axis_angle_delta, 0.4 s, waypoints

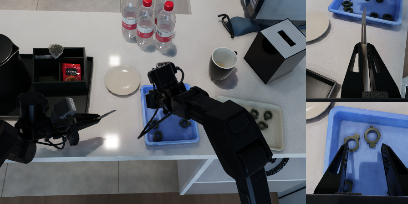R 474 -101 56, 57 9 -82, 17 -99 0, 43. L 379 95 91, 33 -89 -30, -94 -34 0, 8. Camera 11 6 885, 47 -9 -88, -4 -100 8

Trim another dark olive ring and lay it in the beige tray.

right position: 0.3 1.6 -1.1; rotation: 0.12 0.12 0.99 0.6; gripper: 4.2
left rotation: -0.27 -0.33 -0.90 0.1; gripper: 0.0
